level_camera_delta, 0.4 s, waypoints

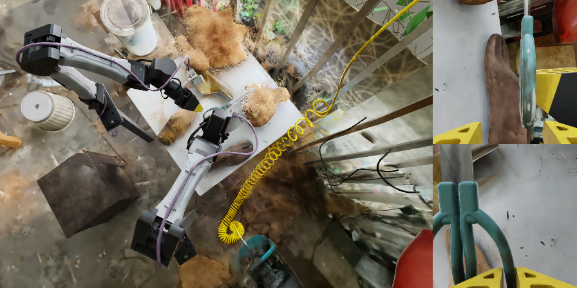R -1 776 230, 9 80 59, 54 46 -71, 7. L -65 760 281, 79 42 -45, 20 -86 -47, 38. Camera 912, 0 98 19, 100 0 0

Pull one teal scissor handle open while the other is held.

R500500500500500500493 L521495493501500497499
